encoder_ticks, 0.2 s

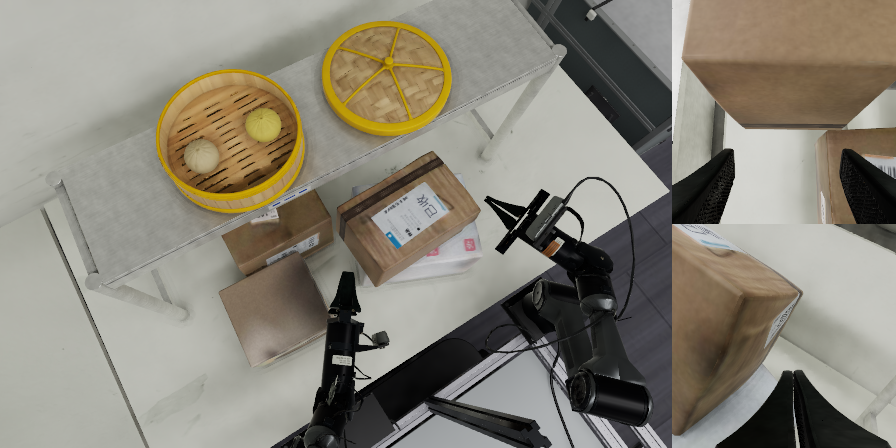R joints -47 39 -7 -80 -67 34, 233 -253 234, 94 34 -5, 32 -83 45, 0. L joints -54 69 -14 -20 -55 105, 244 77 227, 80 -60 2, 4 3 -100, 67. Camera 114 180 1099, 26 -16 -95, -52 -86 0
1516,2490,1965,1139,1286,2434,0,1430,2834,1894,1823,1427,3247,67

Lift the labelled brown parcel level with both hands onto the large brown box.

1678,2602,1960,1285,1351,2295,0,1486,2904,1864,1904,1399,3190,66
